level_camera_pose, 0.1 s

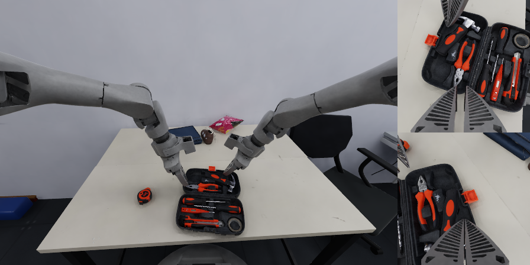R 131 572 545, -38 91 18, 43 0 90, 0. L -56 537 465, 28 96 5, 22 -1 -98, 18. Base. Camera 615, 0 53 85, 100 0 0
R533643386462591518543500590000 L486634366528596505522499402018 B500500500

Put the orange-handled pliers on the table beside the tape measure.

L493634367529596503513499401017
